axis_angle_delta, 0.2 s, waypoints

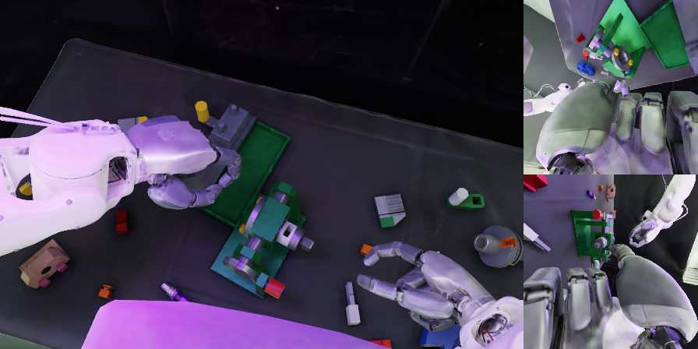R 338 -115 162, -7 91 -40, -67 25 70, 38, tips -46 -71 200, -44 -116 201, -21 -75 99, -2 -79 93, 15 -87 82. L 402 111 201, -2 -41 -91, 96 -25 9, 0, tips -37 93 188, -38 99 190, -20 75 102, 0 77 95, 19 83 84. Camera 187 3 796, 38 9 -92, 24 -97 0

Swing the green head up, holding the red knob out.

right position: -0.5 1.1 -0.8; rotation: 0.43 0.90 0.00 2.2; gripper: 3.7
left position: -0.2 -1.1 -0.5; rotation: 0.56 -0.19 -0.81 2.6; thumb: 0.0 0.0 0.0
